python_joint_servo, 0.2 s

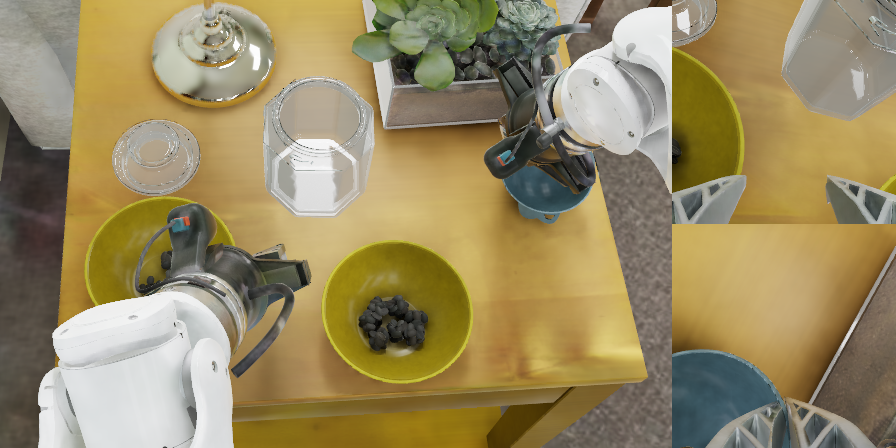R joints -34 -85 25 -34 -47 -4 48, 624 -82 72, 39 7 -92, 76 53 37, 5. L joints 99 -81 -97 -100 -31 56 2, 467 203 96, 62 -21 -76, 8 -94 32, 41. Camera 144 178 835, 44 -7 -89, -4 -100 6
right.servo_j([-0.590, -1.487, 0.440, -0.589, -0.828, -0.067, 0.840])
right.gripper.move(0.005)
left.servo_j([1.724, -1.413, -1.686, -1.751, -0.533, 0.969, 0.040])
left.gripper.move(0.041)

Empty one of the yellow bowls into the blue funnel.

right.gripper.move(0.000)
left.servo_j([1.790, -1.451, -1.692, -1.813, -0.606, 0.984, 0.105])
left.gripper.move(0.040)
